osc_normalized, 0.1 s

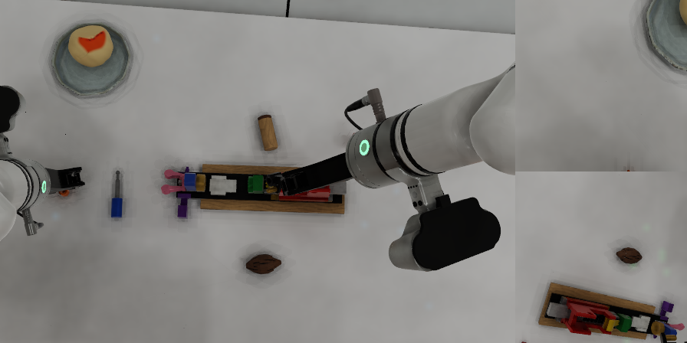R 299 -14 188, -2 46 -89, -34 83 44, 8. L 315 296 19, 16 4 -99, 27 -96 0, 20. Camera 159 19 910, 21 1 -98, 5 -100 0

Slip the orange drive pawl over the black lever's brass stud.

[0.000, 0.000, 0.000, 0.000, 0.000, 0.000, 1.00, 0.000, 0.000, 0.000, 0.000, 0.000, 0.000, 0.33]
